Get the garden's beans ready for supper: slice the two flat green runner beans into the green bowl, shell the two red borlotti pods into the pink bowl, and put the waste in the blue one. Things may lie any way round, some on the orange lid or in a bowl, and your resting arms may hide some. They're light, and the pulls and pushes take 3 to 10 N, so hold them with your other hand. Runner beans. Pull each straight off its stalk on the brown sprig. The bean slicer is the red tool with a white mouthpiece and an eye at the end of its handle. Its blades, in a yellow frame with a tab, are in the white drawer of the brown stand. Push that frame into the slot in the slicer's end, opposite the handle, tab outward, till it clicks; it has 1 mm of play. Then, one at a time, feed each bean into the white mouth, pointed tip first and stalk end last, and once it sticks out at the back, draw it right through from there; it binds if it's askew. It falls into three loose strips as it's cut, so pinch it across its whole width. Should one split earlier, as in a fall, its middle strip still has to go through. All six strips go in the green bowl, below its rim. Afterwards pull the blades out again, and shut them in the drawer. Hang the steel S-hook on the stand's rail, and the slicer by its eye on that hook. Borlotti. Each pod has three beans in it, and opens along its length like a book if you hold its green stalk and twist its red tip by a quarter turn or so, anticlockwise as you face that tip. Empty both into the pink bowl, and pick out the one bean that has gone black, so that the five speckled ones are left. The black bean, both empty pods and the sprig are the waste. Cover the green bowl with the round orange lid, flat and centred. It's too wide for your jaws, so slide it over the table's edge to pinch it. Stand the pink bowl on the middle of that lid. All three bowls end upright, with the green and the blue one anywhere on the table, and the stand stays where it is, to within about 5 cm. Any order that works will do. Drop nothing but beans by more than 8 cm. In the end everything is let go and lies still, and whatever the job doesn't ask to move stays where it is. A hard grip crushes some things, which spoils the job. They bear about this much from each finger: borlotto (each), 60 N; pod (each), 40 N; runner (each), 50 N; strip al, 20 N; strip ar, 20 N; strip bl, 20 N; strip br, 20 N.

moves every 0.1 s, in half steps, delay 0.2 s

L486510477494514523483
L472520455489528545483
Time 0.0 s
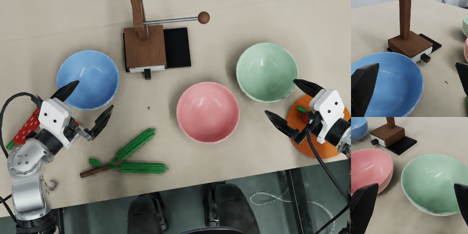C579 R553678295431534564570508571082e585668223 L466675296558523578581493442082e444673217

L462528440486536563474
L462528438486538563482
L460528436486540563474
L458526436486540563482
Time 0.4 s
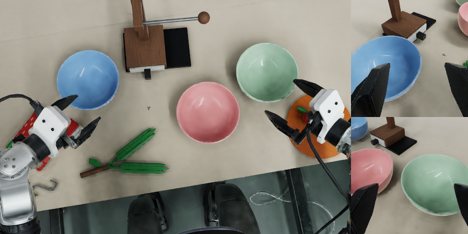C579 R553678295431534564570508571082e585668223 L460679286561547564568511427050e439666214

L456526437486540563474
L454524437484540563482
L452520437484542563490
L450520437484544563500
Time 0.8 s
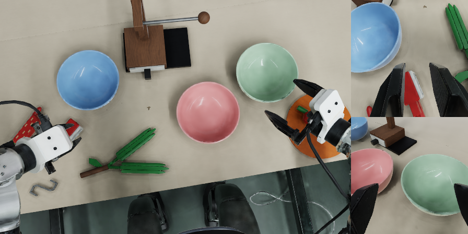C579 R553678295431534564570508571082e585668223 L453684274552574543540523411017e435656210

L450516439484544563500e490432483
L450514441484546561500e493428485
L451510443484546559500
L453510449486546557500
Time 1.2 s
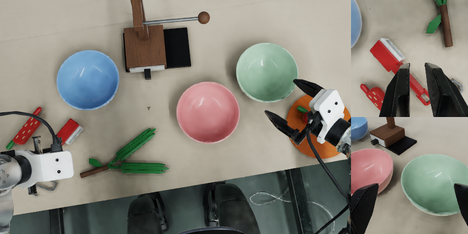C579 R553678295431534564570508571082e585668223 L444689260528594519506519402015e433648207

L449508447484546561500
L445506446484546563500e504474482
L461500470490530541500e501478490
L478492496498516520500
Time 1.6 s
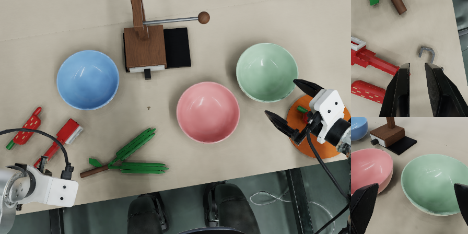C579 R553678295431534564570508571082e585668223 L436693249500600503474503404015e433642204

L491490511506504505500
L492496503
L492498501
L492498501
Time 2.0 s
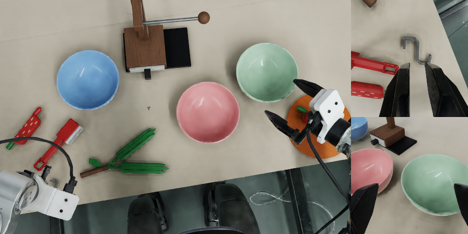C579 R553678295431534564570508571082e585668223 L434692248492600503466500406015e433640203

L494498501
hold
hold
hold
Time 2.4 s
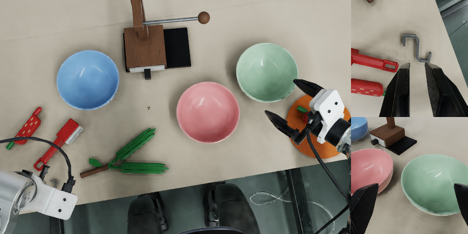C579 R553678295431534564570508571082e585668223 L433692248491600503467500406015e433640203

L498516500
L498530500
L496542498
L496544498
L496544498e500480518
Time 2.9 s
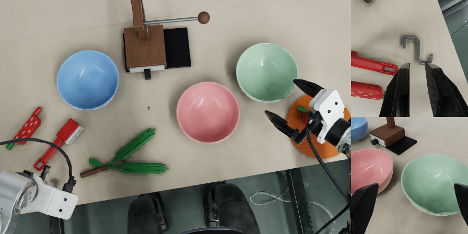C579 R553678295431534564570508571082e585668223 L433696248492600504466501406015e433639204

L496546498e500478524
L496536496
L499528494
L499516492
